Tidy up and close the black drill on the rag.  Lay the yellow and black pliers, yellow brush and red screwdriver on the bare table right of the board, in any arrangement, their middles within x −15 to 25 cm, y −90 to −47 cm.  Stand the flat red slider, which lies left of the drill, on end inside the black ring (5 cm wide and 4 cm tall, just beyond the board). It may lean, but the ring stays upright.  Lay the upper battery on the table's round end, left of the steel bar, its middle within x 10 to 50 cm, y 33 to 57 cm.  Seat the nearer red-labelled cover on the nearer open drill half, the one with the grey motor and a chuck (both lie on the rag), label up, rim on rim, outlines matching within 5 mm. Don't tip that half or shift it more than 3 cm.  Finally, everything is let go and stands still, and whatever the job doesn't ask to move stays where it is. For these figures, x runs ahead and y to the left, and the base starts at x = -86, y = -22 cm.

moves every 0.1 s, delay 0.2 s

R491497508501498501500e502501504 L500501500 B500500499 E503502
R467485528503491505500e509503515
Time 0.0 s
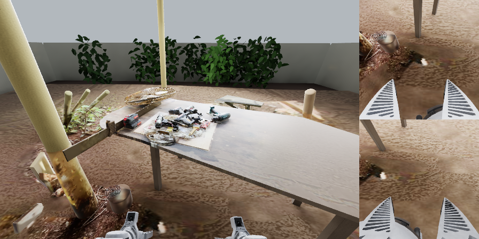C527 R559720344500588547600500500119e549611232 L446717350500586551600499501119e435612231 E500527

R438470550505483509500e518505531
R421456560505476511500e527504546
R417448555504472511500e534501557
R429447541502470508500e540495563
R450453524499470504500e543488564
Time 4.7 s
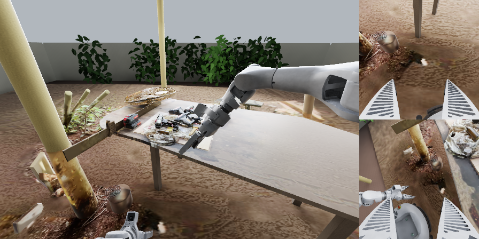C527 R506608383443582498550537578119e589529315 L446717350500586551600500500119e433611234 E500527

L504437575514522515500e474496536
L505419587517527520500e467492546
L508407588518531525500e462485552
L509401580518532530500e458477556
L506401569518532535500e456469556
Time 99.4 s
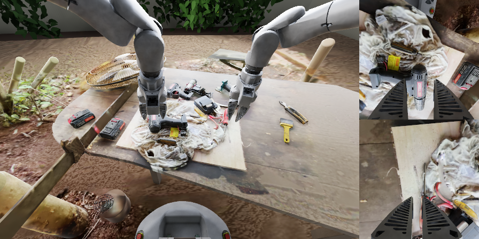C545 R563621372499600500405499531022e609506308 L476609367489597523402492485068e436472305 E500546

R499501501
hold
hold
hold
hold
hold
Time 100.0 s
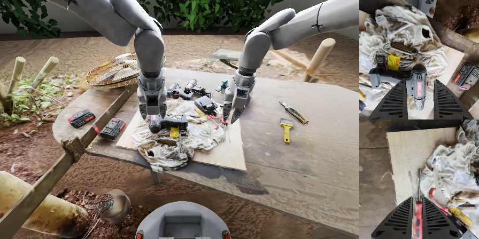C545 R562621371499600500405499531022e607506309 L476609367489597523402492485068e436472305 E500546

R500506501
R500512501
R498516501
R498516501
R499516501
R499516501500499500500
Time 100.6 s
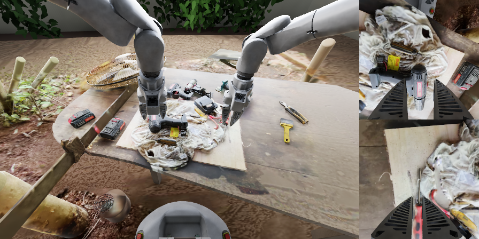C545 R562626371500600500405500531022e606508310 L476609367489597523402492485068e436472305 E500546

R499516502
R499511501
R499507501
R500506501
R500505501
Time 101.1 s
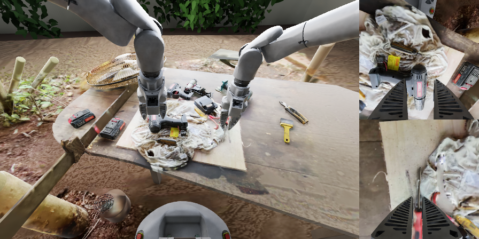C545 R562632371500600499405500530022e605511312 L476609367489597523402492485068e436472305 E500546

R500503501
R500502501500500500478
R500502502500500500478
R500501501500500500495
hold
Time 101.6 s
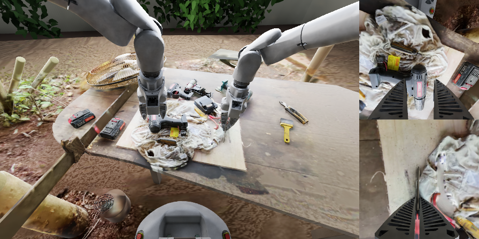C545 R561633372500600500405500530005e605512312 L476609367489597523402492485068e436472305 E500546

hold
R501495499
R501489497
R501485496
R500483496
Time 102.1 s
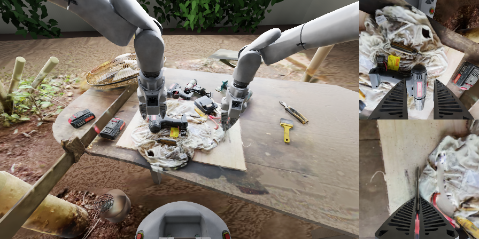C545 R561632371500600500404500529005e605511311 L476609367489597523402492485068e436472305 E500546

R501484496
R501486494
R501487492
R501487490
R502487490
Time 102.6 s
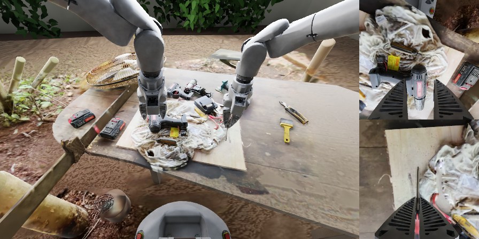C545 R562626368500600500404500529005e608507309 L476609367489597523402492485068e436472305 E500546

R502487490
R501491494
R500495499
R500498500
hold
